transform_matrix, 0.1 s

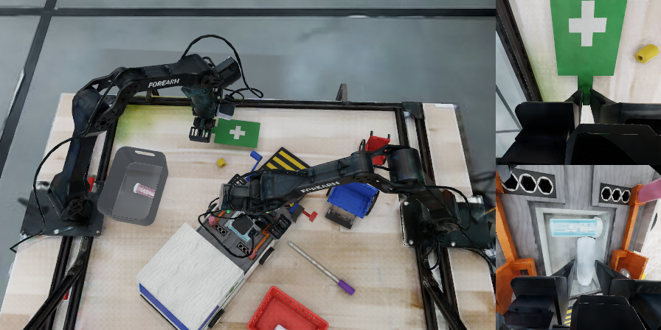R 17 8 33, 16 22 -96, 59 76 27, 32. L 264 138 46, -1 0 -100, -99 11 1, 9. Camera -309 -5 1013, 42 2 -91, 3 -100 -1
right matrix: -0.794 0.585 0.163 0.017 0.608 0.763 0.221 0.008 0.005 0.275 -0.962 0.033; gripper: 0.032
left matrix: -0.112 -0.994 -0.005 0.264 -0.994 0.112 0.004 0.138 -0.003 0.006 -1.000 0.046; gripper: 0.009

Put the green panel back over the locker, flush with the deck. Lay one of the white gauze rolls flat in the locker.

right matrix: -0.794 0.585 0.164 0.017 0.608 0.762 0.223 0.008 0.005 0.277 -0.961 0.033
left gripper: 0.000
